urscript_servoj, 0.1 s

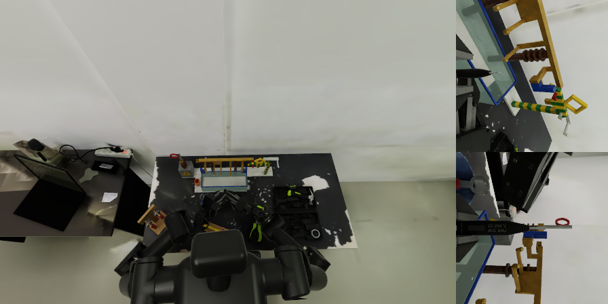R joints 4 -35 37 -96 -24 -22 16, 382 -43 151, 61 79 -1, 79 -61 0, 16. L joints -5 35 -39 -141 43 51 29, 360 -11 213, 70 -54 -48, -61 -79 0, 29. Camera 44 -28 1300, 46 -3 -89, -6 -100 0
servoj([0.0626, -0.6123, 0.6497, -1.6758, -0.4197, -0.3772, 0.2733]) # right
rq_move(216) # right
servoj([-0.0807, 0.6074, -0.6762, -2.4538, 0.7535, 0.8851, 0.4979]) # left
rq_move(185) # left

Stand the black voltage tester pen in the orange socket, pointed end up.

rq_move(255) # right
servoj([-0.1131, 0.5757, -0.6994, -2.4040, 0.7333, 0.8778, 0.4818]) # left
rq_move(184) # left
